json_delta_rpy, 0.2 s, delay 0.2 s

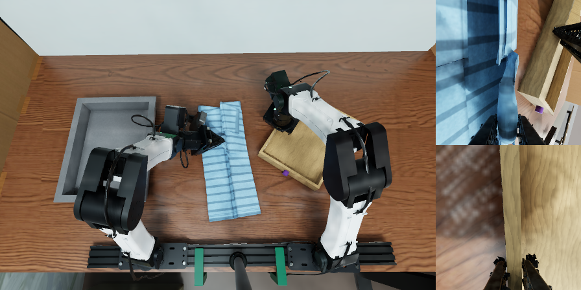R 421 -154 34, 15 -10 -98, -56 -83 0, 8. L 351 49 60, 18 -82 -54, 9 -54 84, 12. Camera 64 35 799, 35 3 -94, 1 -100 -3

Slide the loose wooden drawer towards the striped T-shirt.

{"right": {"position": {"x": 0.2, "y": 0.5, "z": 0.0}, "grip": 0.00}, "left": {"grip": 0.00}}
